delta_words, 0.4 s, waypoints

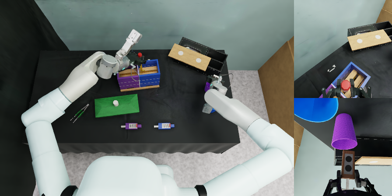R 351 1018 516, 23 70 67, -94 0 33, 28. L -40 894 574, 48 64 60, 78 0 -63, 19. Camera 1177, -1 93 37, 100 1 0

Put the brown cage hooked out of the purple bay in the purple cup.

R right 5 down 8 away 1 tipaway 0 close 28 L down 8 tipaway 0 close 19
